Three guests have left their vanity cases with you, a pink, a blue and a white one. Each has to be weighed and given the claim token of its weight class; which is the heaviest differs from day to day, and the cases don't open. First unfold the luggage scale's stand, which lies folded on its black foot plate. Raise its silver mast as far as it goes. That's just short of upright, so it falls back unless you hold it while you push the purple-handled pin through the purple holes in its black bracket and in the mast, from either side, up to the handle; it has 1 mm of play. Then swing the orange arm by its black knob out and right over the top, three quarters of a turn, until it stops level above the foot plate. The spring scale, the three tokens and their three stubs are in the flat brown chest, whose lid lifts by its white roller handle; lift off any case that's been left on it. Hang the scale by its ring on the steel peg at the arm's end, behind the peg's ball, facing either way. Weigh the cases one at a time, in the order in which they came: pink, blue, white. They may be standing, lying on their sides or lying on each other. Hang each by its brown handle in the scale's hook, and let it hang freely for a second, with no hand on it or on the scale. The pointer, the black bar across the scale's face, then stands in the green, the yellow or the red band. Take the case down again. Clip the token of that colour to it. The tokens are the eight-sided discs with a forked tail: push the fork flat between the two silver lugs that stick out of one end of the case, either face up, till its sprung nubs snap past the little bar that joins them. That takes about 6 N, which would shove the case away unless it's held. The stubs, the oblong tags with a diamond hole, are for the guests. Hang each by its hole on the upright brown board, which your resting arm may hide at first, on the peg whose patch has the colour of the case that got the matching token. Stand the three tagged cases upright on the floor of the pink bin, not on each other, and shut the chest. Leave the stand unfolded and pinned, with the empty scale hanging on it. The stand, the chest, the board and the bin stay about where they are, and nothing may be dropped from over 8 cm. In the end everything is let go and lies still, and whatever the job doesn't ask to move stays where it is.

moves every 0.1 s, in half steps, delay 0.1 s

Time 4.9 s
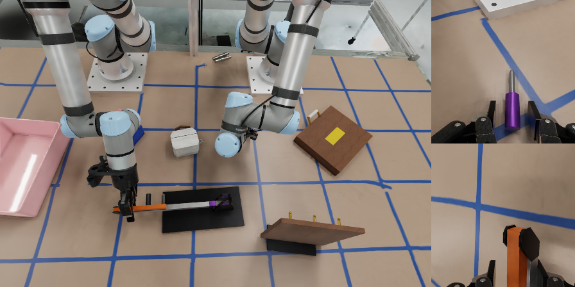C559 R447701300506579439490562578044 L546710399533564569590500457038

R542318504486462526500 L500500500500500500476
R560312509486458530500 L500498500500500500484
R574310511484456532500 L500498500500500500484
R590316513484452534500 L502476494500500500484
R602322515482450538500 L506454490
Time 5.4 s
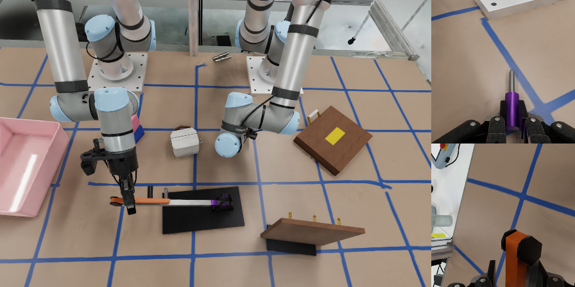C559 R454673300509575434466564569044 L546710399533564569590500457016

R616332517482448542500 L510424480498506502490
R626340519482446544500 L514400468496512506490
R640352524479442548500 L514406458492530516490
R648360526479440552500 L515418450488546524490
R658374528477438556500 L513434438482568536490
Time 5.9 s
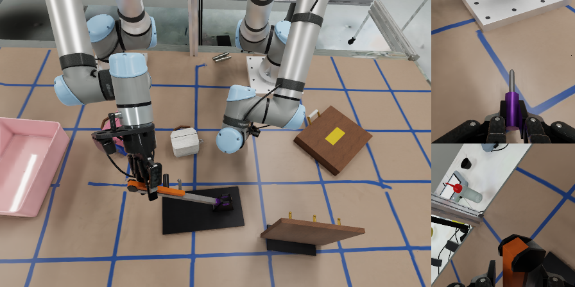C559 R469651301511571431439560552044 L548702397534565568589501454016

R666386530477436560500 L509446428476586544490
R672404530477436562500 L507454422473598552490
R674420530477436564500 L505456416471606554490
R654442528479444556500 L503458414471614554490
R634458525483452548500 L501458412471618552490
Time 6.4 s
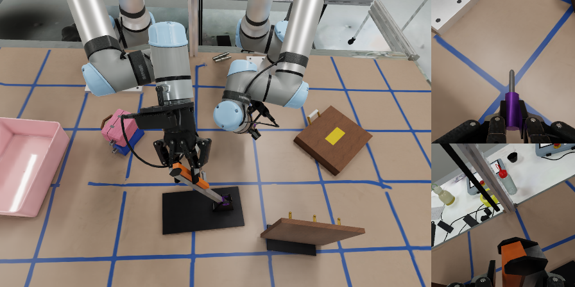C559 R496633305514566427409539517044 L549693386540582541558512419016

R604472521486462538500 L495460410472622546490
R582482517490470530500 L489460408472626538490
R566488515492476526500 L483462408470628526490
R556490513492480522500 L477464410468630514490
R540494510496486516500 L469468412464628500490
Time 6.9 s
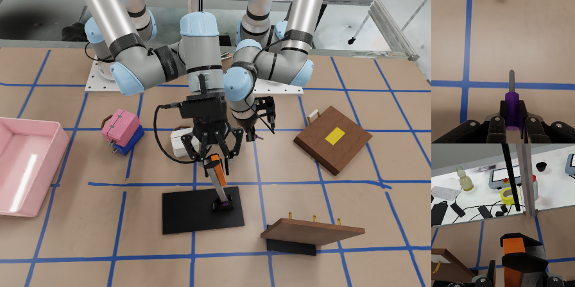C559 R512629308516564425402520496044 L548688372534594504496506400016

R526496508496490510500 L461470416460626490490
R514498506498494506500 L453474417458624478490
R506498504 L449476421454620470490
R502498504 L445480425452616461490
L441482427450614457490
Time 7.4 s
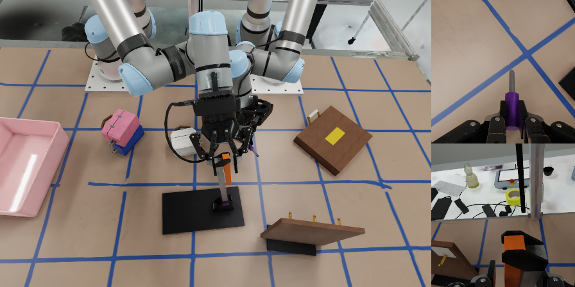C559 R516628308517563424402515491044 L543685359528589464435489424016

L441484431450608455490
L441486435452602455490
L435494433458586462490
L429504429466572468490
L421516425476550478490
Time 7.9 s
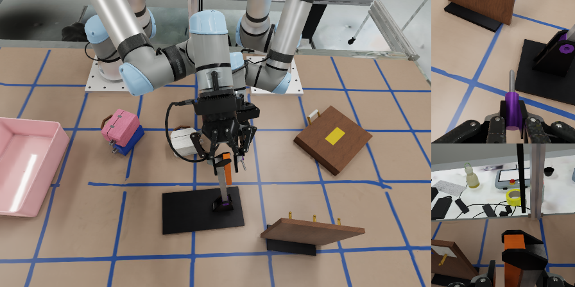C559 R516628309517563424402514490044 L534683348515571432404494472016

L417526421484532486490
L421528425490518492490
L427530431496510496490
L449522451
L464514468
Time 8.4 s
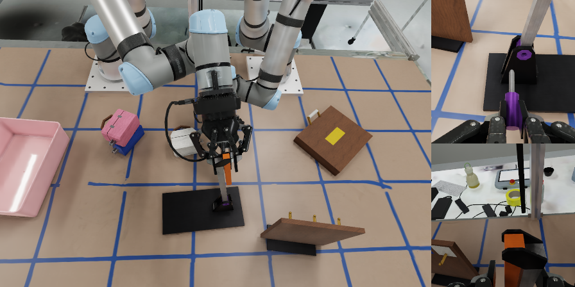C559 R516628309517563424402514490044 L524687338508564424401500489016

L480508482
L488502492
L494500496
L496498498
hold
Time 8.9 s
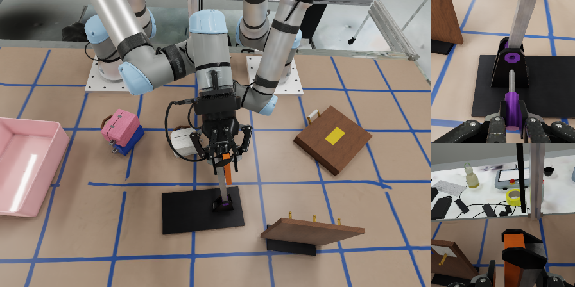C559 R516628309517563424402514490044 L519688334508564424400500490016

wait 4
L502498488498498500490
L502498478498494500490
L502498470
L504502466
L504502464
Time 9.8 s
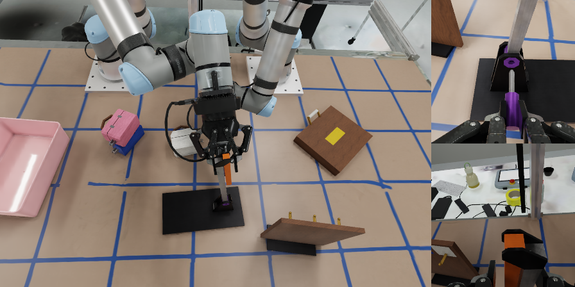C559 R516628309517563424402514490044 L519688332509564424401500489016

L506502462
L506502462
L506502462
L504502472
L504502480
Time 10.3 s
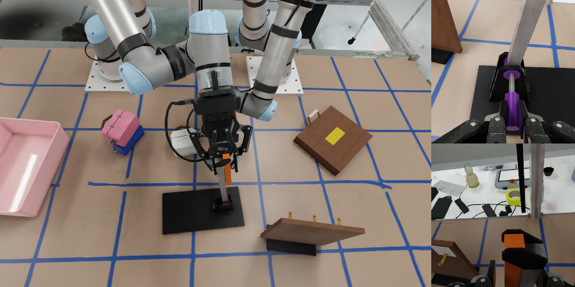C559 R516628309517563424402514490044 L520688326510564423401500488016

L502502488
L502502494
L502502498
hold
hold
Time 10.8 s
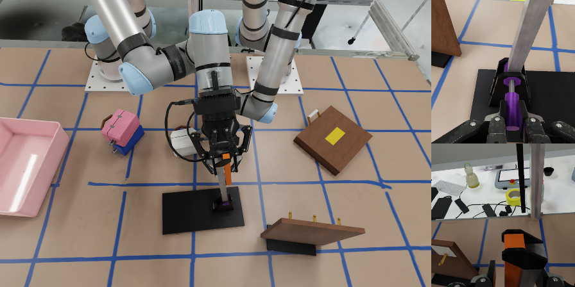C559 R516628309517563424402514490044 L520688324510564424401500488016

hold
L500502502500500500515
L500502502500500500515
L500500502500500500515
L500500502500500500515
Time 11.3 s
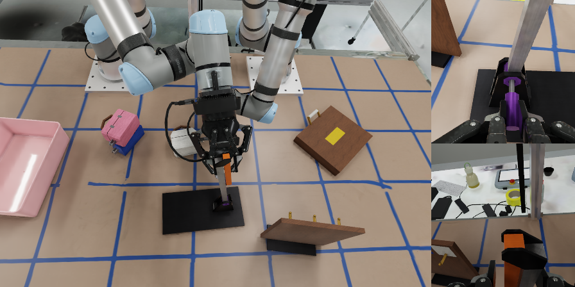C559 R516628309517563424402514490044 L520688324510564424401500488016

L500500502500500500514
hold
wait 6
L496506520
L494514540
L491522556
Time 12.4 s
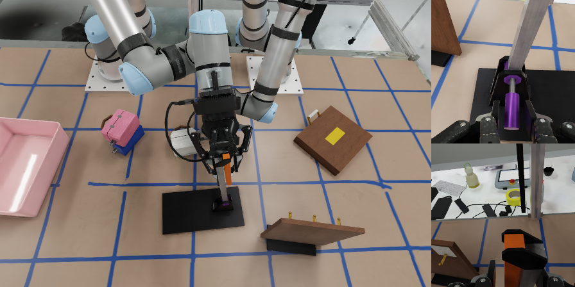C559 R516628309517563424402514490044 L520688325510564424401500488031

L491526566
L493522554
L496516538
L498512522502500500470
L500508512502500500470
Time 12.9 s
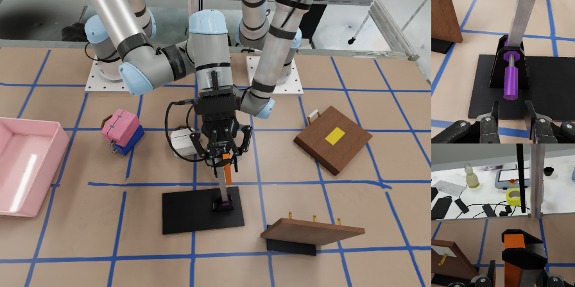C559 R516628309517563424402514490044 L519691333509563423401500488031

L500506506502500500470
L500504504
L500504502502500500477
L500502502500500500491
hold
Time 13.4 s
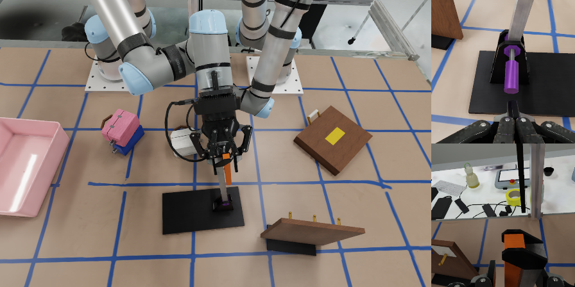C559 R516628309517563424402514490044 L519692334510564424401500488000

hold
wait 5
L502502492
L502502484
L504498476
L504494470
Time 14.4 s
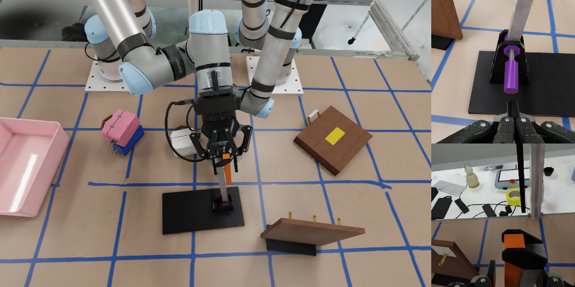C559 R516628309517563424402514490044 L519692334509564424401500488000

L504492468
L504490466
L504492466
L504494466
L504498474
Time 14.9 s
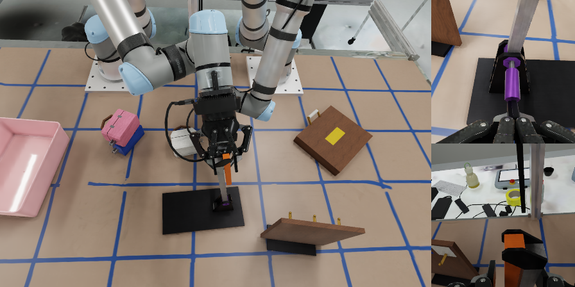C559 R516628309517563424402514490044 L519691329509564424401500488000

L504498482
L502500488
L502500492
L502500496
hold
